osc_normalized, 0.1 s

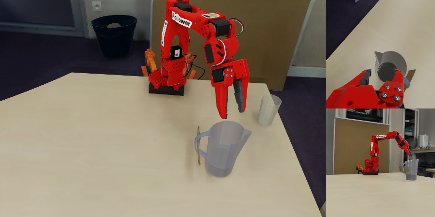R 247 142 140, 50 32 -81, 58 -81 4, 35. Camera 686 35 483, -78 -5 -63, -9 100 3

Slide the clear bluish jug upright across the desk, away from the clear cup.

[0.004, 0.014, 0.005, 0.016, 0.008, -0.015, 0.39]
